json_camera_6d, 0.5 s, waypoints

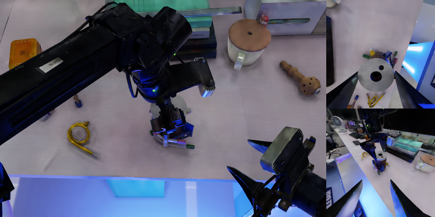R 138 85 547, -71 -38 59, 65 -67 35, 60. L 10 -2 644, 26 41 87, 22 86 -47, 74. Camera 682, -1 -48 -88
{"right": {"position": [0.138, 0.085, 0.547], "rotation": [-0.267, -0.635, -0.724, 0.652, -0.673, 0.350], "gripper": 0.060}, "left": {"position": [0.010, -0.002, 0.644], "rotation": [0.941, -0.313, -0.129, 0.221, 0.856, -0.467], "gripper": 0.074}}

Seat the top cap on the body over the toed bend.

{"right": {"position": [0.138, 0.085, 0.547], "rotation": [-0.267, -0.634, -0.726, 0.651, -0.674, 0.348], "gripper": 0.060}, "left": {"position": [0.010, 0.000, 0.648], "rotation": [0.941, -0.314, -0.128, 0.223, 0.857, -0.466], "gripper": 0.067}}
